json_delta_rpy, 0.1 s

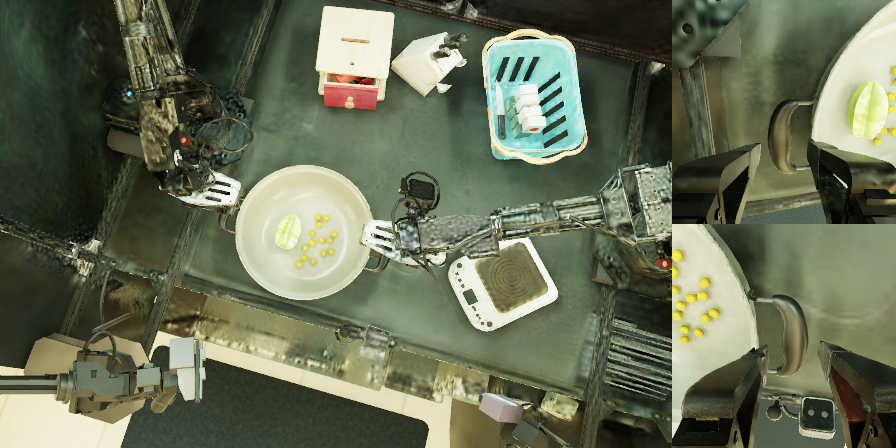R -162 23 96, 1 20 -98, 2 -98 -20, 39. L -164 354 97, 0 -21 -98, 0 -98 21, 38. Camera -364 65 1088, 22 7 -97, 27 -96 -1

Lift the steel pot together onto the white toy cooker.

{"right": {"position": {"x": -0.1, "y": 0.1, "z": -4.5}}, "left": {"position": {"x": -0.3, "y": 0.0, "z": -4.6}, "grip": 0.62}}
